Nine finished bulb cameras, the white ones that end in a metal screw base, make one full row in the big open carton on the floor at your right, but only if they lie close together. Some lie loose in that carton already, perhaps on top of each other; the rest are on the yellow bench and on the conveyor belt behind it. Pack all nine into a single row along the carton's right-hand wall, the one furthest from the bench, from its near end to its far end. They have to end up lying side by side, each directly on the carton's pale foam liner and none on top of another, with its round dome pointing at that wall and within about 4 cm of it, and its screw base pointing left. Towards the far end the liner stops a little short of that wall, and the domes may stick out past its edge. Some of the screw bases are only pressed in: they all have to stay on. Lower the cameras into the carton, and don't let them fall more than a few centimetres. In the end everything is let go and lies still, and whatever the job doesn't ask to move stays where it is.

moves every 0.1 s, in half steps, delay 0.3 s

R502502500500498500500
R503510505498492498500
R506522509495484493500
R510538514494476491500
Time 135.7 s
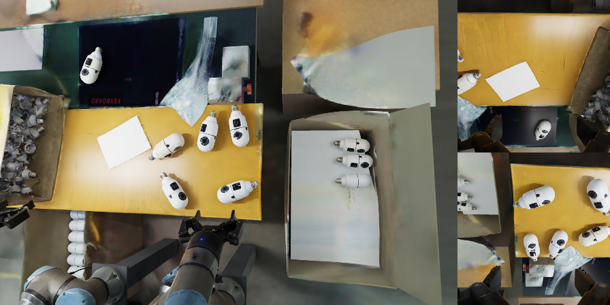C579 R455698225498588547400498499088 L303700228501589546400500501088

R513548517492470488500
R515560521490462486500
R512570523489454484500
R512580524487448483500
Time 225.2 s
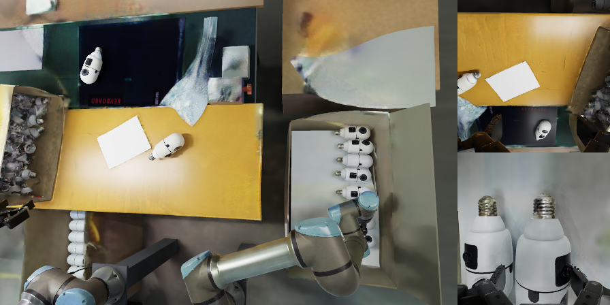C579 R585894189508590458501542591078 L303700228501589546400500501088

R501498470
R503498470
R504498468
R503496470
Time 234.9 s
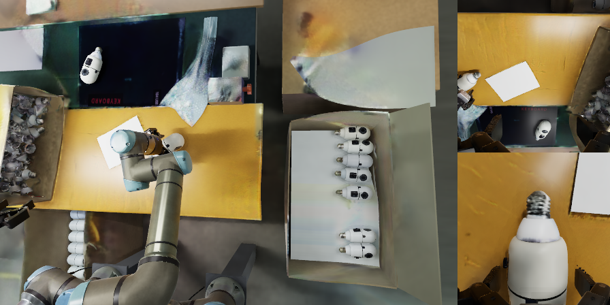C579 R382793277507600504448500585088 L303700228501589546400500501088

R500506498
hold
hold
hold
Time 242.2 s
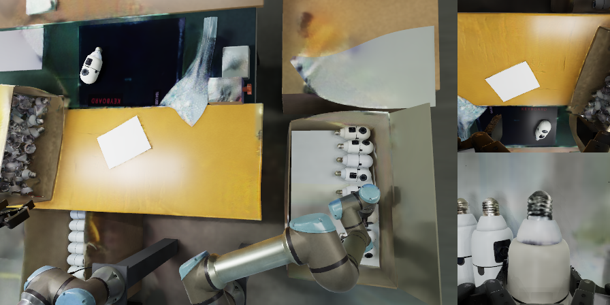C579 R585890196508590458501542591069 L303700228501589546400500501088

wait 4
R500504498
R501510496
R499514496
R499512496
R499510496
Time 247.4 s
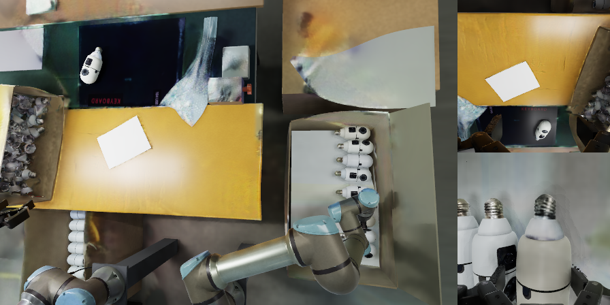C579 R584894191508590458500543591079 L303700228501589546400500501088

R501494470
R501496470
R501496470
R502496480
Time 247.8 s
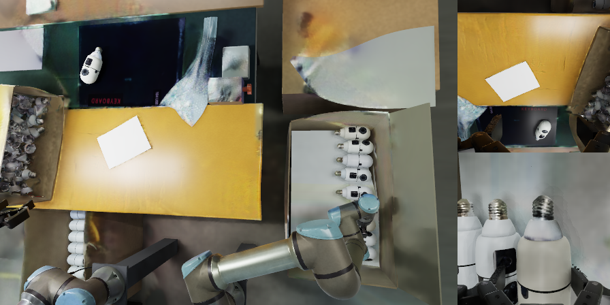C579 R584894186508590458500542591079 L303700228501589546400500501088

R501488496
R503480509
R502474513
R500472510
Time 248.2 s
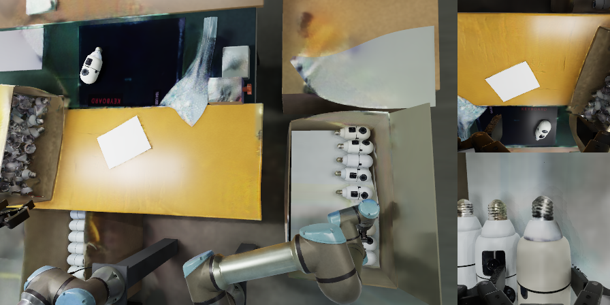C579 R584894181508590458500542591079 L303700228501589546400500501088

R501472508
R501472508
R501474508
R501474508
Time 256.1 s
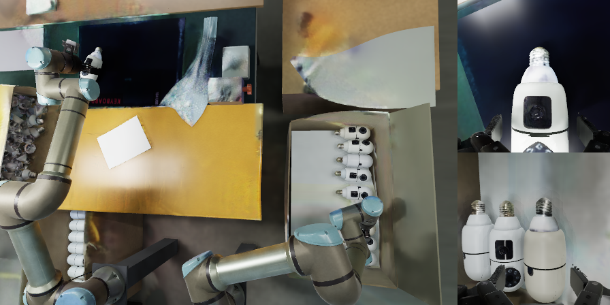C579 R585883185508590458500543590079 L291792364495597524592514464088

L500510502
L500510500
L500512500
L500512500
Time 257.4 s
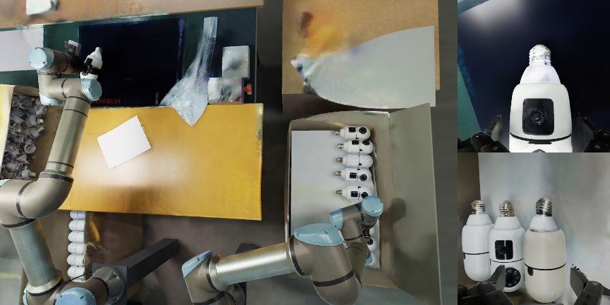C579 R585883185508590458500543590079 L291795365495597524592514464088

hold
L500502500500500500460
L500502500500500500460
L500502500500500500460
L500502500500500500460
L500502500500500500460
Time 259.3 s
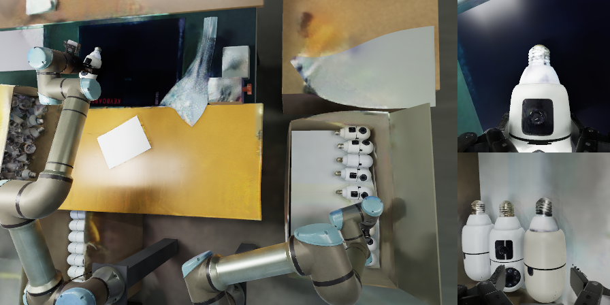C579 R585883185508590458500543590079 L291793364495597524592513464069

L500478502
L500488502
L500488502
L500490502
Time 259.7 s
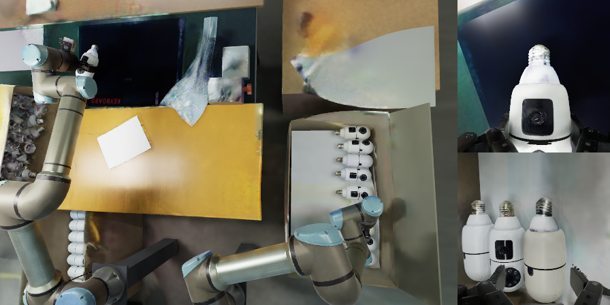C579 R585883185508590458500543590079 L291788364495597524592513464069

L500490502
L500492502
L500494502
hold
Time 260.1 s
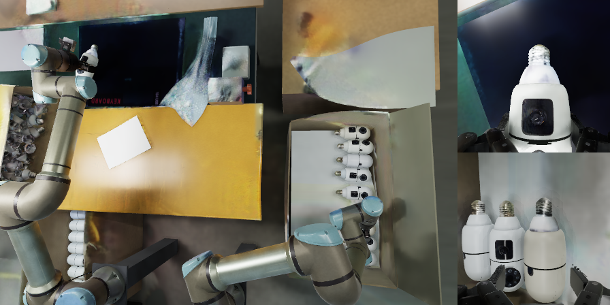C579 R585883185508590458500543590079 L291788364495597524592514464069

hold
hold
L500500500
L502498498498504502490
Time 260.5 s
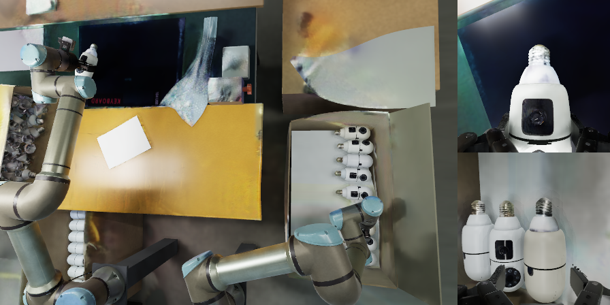C579 R585883185508590458500543590079 L291787365495597525592514464069

L507498495498508502490
L511500494497516504490
L518504491497522506490
L522498490497526506490
L525498486497530508490
L529498485497534508490
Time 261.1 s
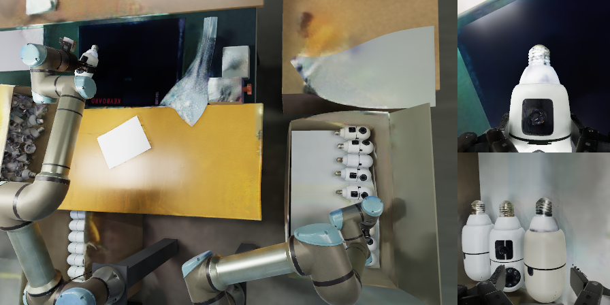C579 R585883185508590458500543590079 L292787364495597523590514458069

L531498483496540509490
L534498482494544509490
L534498480494548511490
L537498476494550511490
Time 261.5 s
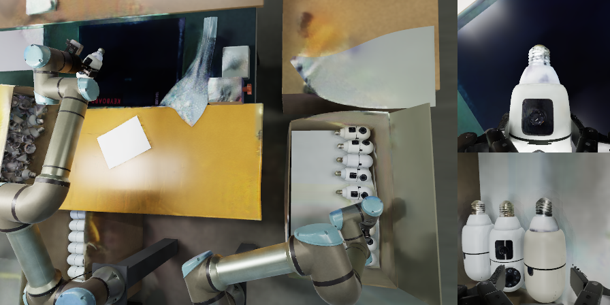C579 R585883185508590458500543590079 L296787361495597522579517441069

L539498475494554511490
L539498473494556511490
L542498471494560511490
L543498467494560511490
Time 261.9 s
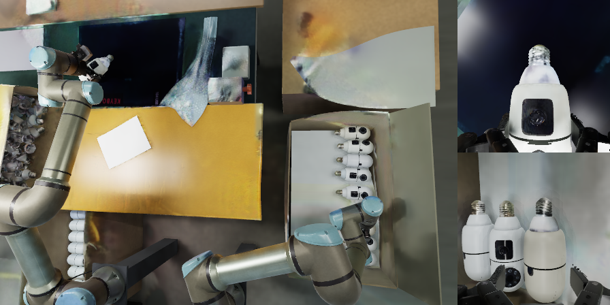C579 R585883185508590458500543590079 L302786358495598520557519420069

L543496467492562511490
L543498465492564511490
L541498463492566511490
L542500461494566511490
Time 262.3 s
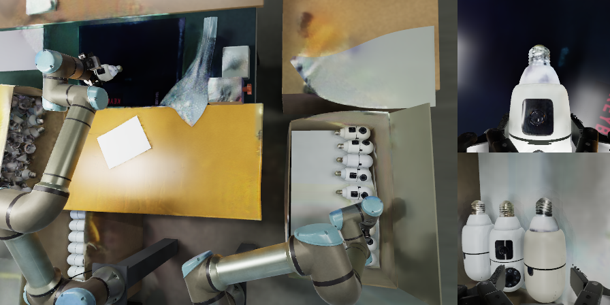C579 R585883185508590458500543590079 L309786352496598518522518404069

L542498461494566511490
L542500461494568511490
L540498460492568511490
L538498458492568511490
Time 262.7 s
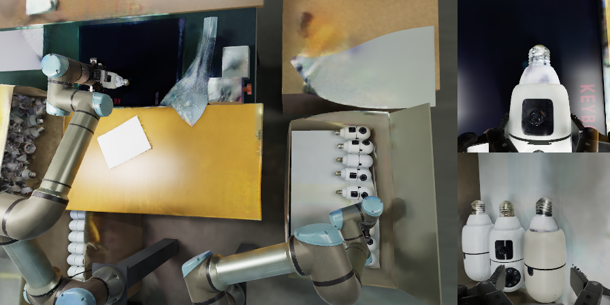C579 R585883185508590458500543590079 L316785345496599515480514403069

L536500456492566511490
L534500455492566509490
L534500457492564509490
L532500457493564507490
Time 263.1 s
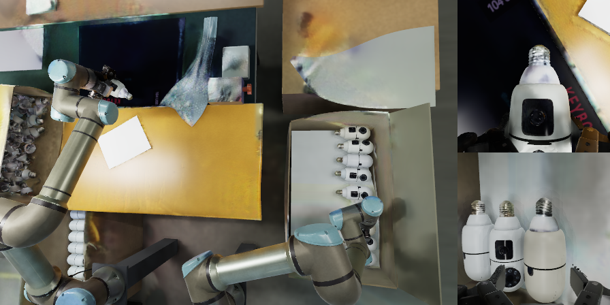C579 R585883185508590458500543590079 L323785338495599512441507420069

L530502457495562507490
L528500458495560507490
L527500460495556507490
L525500462493552507490
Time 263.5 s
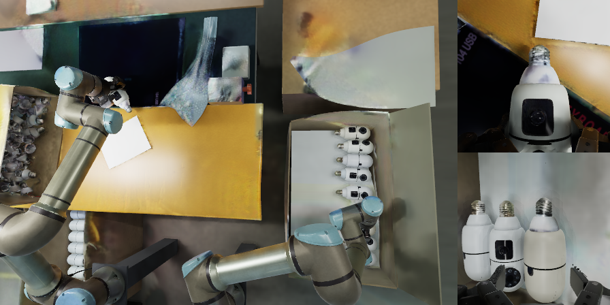C579 R585883185508590458500543590079 L328785330494599510414500449069

L523502463493550505490
L521502465495548505490
L518502467495544503490
L517502471495540503490
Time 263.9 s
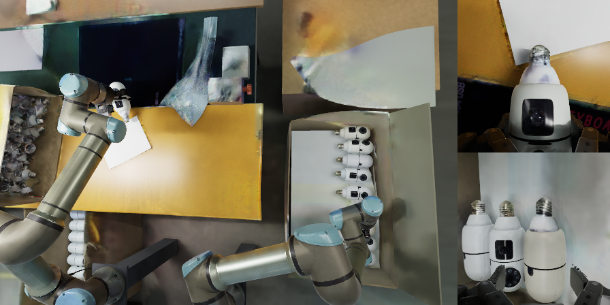C579 R585883185508590458500543590079 L333785323493599509402495482069

L515502474495534503490
L514502476495532503490
L510502479497526504490
L509500483498522502490
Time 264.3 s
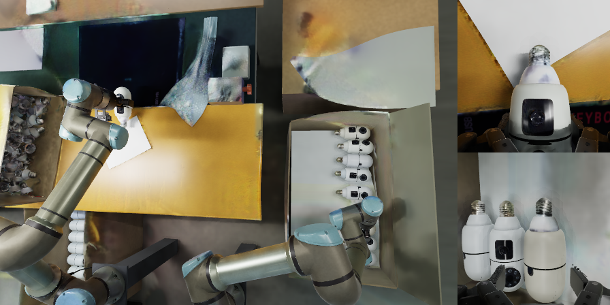C579 R585883185508590458500543590079 L336785318493600507401493509069

L506502487498514502490
L505500493500508500490
L505502495
L503502496
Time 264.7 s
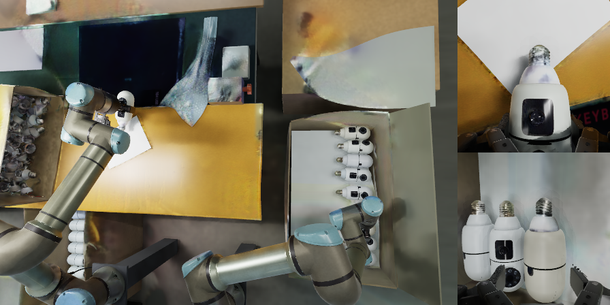C579 R585883185508590458500543590079 L337785314493600507404491525069

hold
hold
hold
hold
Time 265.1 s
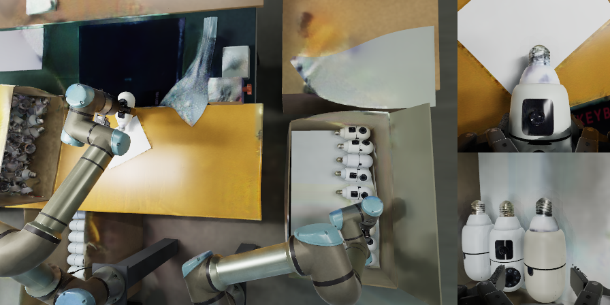C579 R585883185508590458500543590079 L338785314493600507404491527069

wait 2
L516500491498508502490
L558498462493528505490
L612498419488554508490
L656498376482578509490
L672500344480592511490
L668500323477600512490
L647500317479600515490
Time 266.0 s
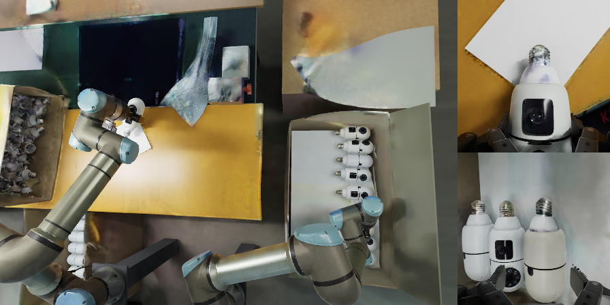C579 R585883185508590458500543590079 L351785304491600504413490548069

L616498330479592513490
L582498360482574511490
L547500409489546506490
L520500459495520503490
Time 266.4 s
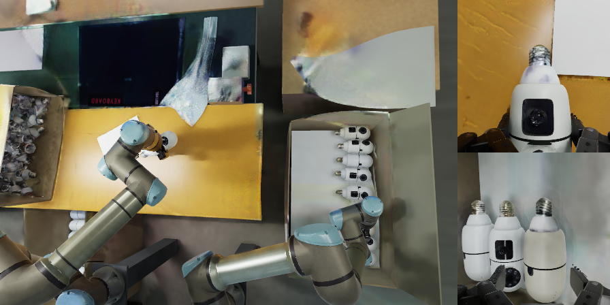C579 R585883185508590458500543590079 L380785273483599498458495590069

L504500491
hold
hold
hold
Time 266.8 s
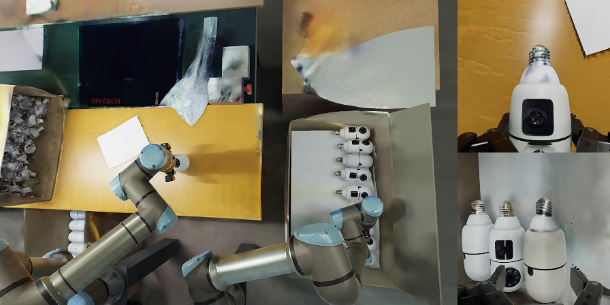C579 R585883185508590458500543590079 L388785258479598497484500599069

L500508500
L500514500
L500518500
L498516500
L498514500
L498514500
L498514500
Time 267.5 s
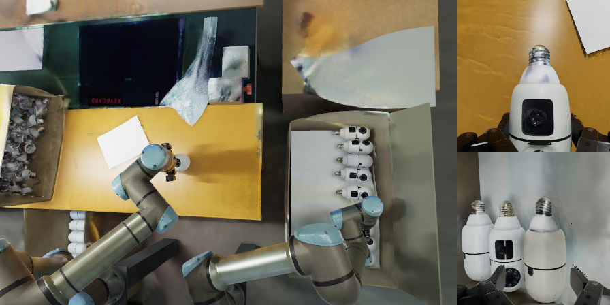C579 R585883185508590458500543590079 L388787258479598497484500599069

L498514500
L498512500
L498512500
L498508500
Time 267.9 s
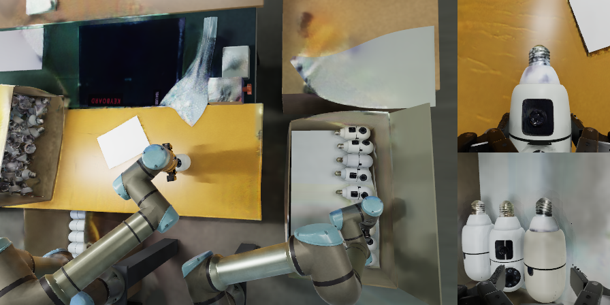C579 R585883185508590458500543590079 L388788258479598497484500599069

L498508500
L498508500
L498510500
L498510500
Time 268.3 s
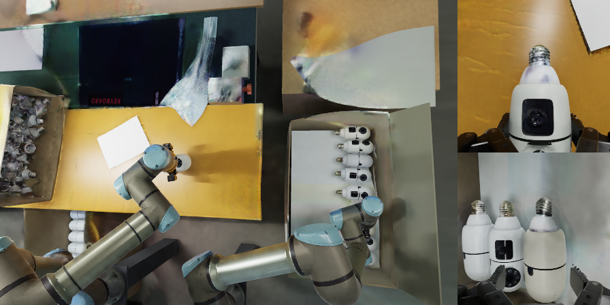C579 R585883185508590458500543590079 L388790258479598497484500599069

L498508500
L498508500
L498508500
L498510500
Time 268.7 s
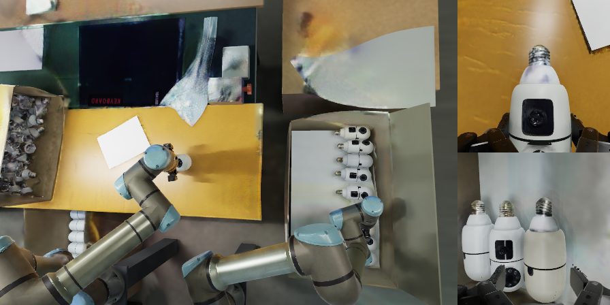C579 R585883185508590458500543590079 L388791258479598497484500599069

L498510500
L498510500
L498508500
L498506500
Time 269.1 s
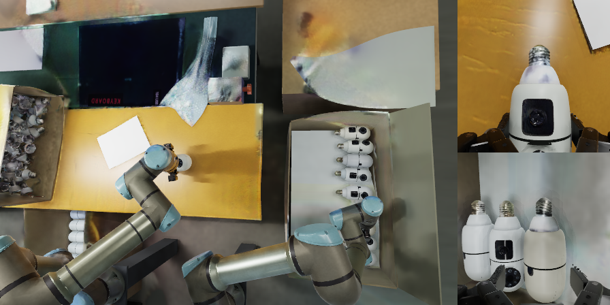C579 R585883185508590458500543590079 L388792258479598497484500599069

L498504500
L498504500
hold
hold
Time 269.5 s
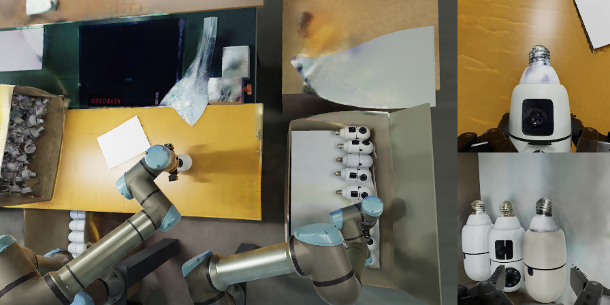C579 R585883185508590458500543590079 L388793258479598497484500599069

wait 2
L500500500500500500519
L500500500500500500519
L500500500500500500519
L500500500500500500513
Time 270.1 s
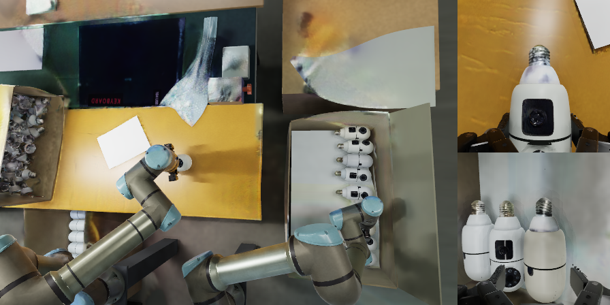C579 R585883185508590458500543590079 L388793258479598497484500599069

hold
hold
hold
hold
